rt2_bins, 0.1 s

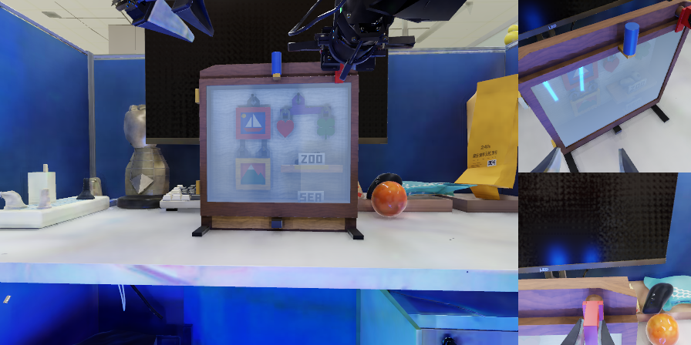R 503 -151 286, 100 -9 1, -9 -100 -1, 8. L 427 68 305, 74 -51 -43, -56 -83 1, 35. Camera -39 -17 124, 100 0 -3, 0 -100 0

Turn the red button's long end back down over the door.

0 128 128 127 128 129 128 173 128 128 128 128 128 128 151
